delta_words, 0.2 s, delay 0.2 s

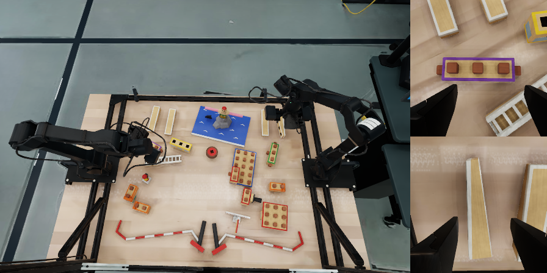R 340 960 524, -1 100 2, -100 -1 2, 44. L -250 944 392, 23 87 43, 88 0 -48, 59. Camera 1034, 0 91 42, 100 0 0

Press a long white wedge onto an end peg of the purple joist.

R right 5 down 17 near 2 tipnear 1 cw 1 close 1 L right 7 down 12 away 8 tipaway 0 close 1
